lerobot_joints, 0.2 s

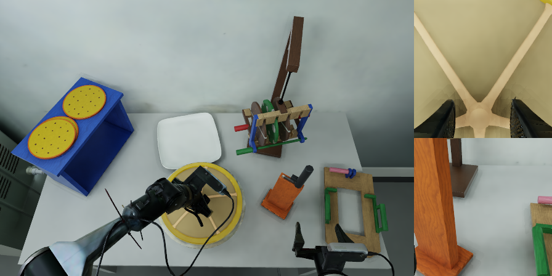R joints -4 -2 3 -2 18 1, 179 -300 150, 96 -5 -28, -4 -100 3, 99. L joints -43 90 -64 -3 41 2, 271 26 148, 30 -29 -91, -70 -71 0, 36. Camera -2 -11 944, 51 2 -86, 0 -100 -2
{"right_j1.pos": -3.6, "right_j2.pos": -1.7, "right_j3.pos": 3.4, "right_j4.pos": -2.3, "right_j5.pos": 18.2, "right_j6.pos": 0.6, "right_grip.pos": 100, "left_j1.pos": -43.5, "left_j2.pos": 90.3, "left_j3.pos": -64.5, "left_j4.pos": -3.3, "left_j5.pos": 41.5, "left_j6.pos": 2.3, "left_grip.pos": 36}

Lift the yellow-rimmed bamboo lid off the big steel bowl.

{"right_j1.pos": -3.6, "right_j2.pos": -1.7, "right_j3.pos": 3.4, "right_j4.pos": -2.3, "right_j5.pos": 18.2, "right_j6.pos": 0.6, "right_grip.pos": 100, "left_j1.pos": -43.5, "left_j2.pos": 90.4, "left_j3.pos": -63.6, "left_j4.pos": -3.2, "left_j5.pos": 40.0, "left_j6.pos": 2.4, "left_grip.pos": 36}
